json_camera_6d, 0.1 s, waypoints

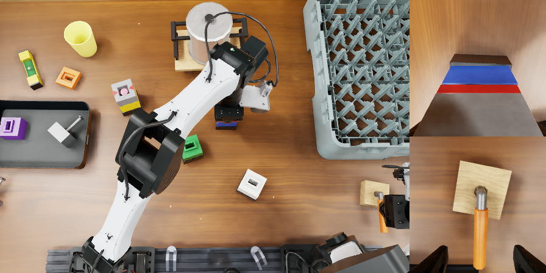R 430 163 783, 0 11 99, 100 0 0, 54. L 57 -66 893, 1 31 95, 2 95 -31, 52. Camera 898, -1 -30 -95
{"right": {"position": [0.430, 0.163, 0.783], "rotation": [-0.005, -0.994, 0.113, 1.000, -0.005, 0.001], "gripper": 0.054}, "left": {"position": [0.057, -0.066, 0.893], "rotation": [1.000, -0.022, -0.004, 0.019, 0.952, -0.306], "gripper": 0.052}}

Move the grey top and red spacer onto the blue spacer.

{"right": {"position": [0.430, 0.163, 0.783], "rotation": [-0.005, -0.992, 0.125, 1.000, -0.006, -0.005], "gripper": 0.054}, "left": {"position": [0.058, -0.069, 0.893], "rotation": [1.000, -0.022, -0.009, 0.019, 0.954, -0.298], "gripper": 0.042}}
